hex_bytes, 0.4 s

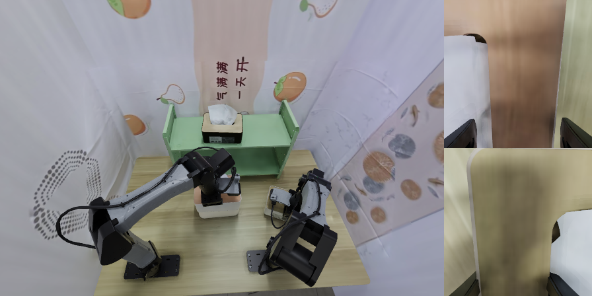R 261 756 299, -17 98 10, 34 -4 94, 43. L -31 639 312, 15 98 16, 9 15 -98, 61. Camera 834, -1 76 65, 100 1 0

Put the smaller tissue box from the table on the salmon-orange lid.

9F58953E97088A06EEFFF5ED7114D69E29615F85E6
